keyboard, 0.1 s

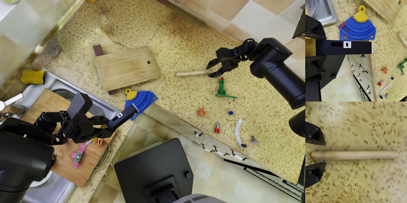R 434 778 337, -26 97 -3, -14 -1 99, 37. L -74 649 25, 63 77 9, 56 -38 -74, 32. Camera 799, 14 97 19, 99 -14 0

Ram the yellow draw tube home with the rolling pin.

R> r6 z8 L> x32
